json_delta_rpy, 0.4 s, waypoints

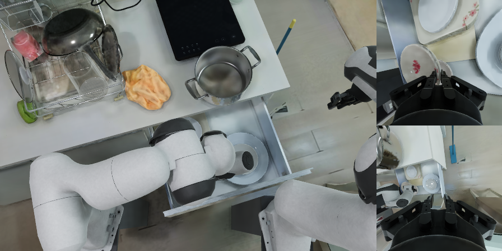R 366 -477 154, -5 25 -97, 17 -95 -25, 30. L 183 -39 -265, -2 50 -87, 8 -86 -50, 10. Camera -25 7 1126, 29 1 -96, 4 -100 0

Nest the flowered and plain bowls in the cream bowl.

{"right": {"position": {"x": 0.1, "y": 0.1, "z": 0.1}, "rotation": {"roll": 0.1, "pitch": 0.0, "yaw": 0.0}}, "left": {"position": {"x": -36.9, "y": -18.2, "z": -6.8}, "rotation": {"roll": -2.7, "pitch": 1.1, "yaw": 10.4}, "grip": 0.00}}
